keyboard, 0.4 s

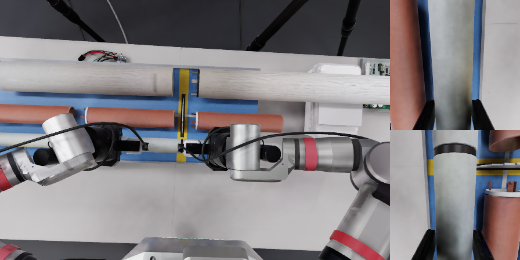R 78 877 -66, -19 98 -3, 4 4 100, 42. L -208 877 -53, 19 98 -5, -4 -4 -100, 42. Camera 1095, 2 100 -2, 100 -2 0

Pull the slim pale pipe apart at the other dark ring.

R> d1 r12 w13 x42 L> d1 r12 w13 x42
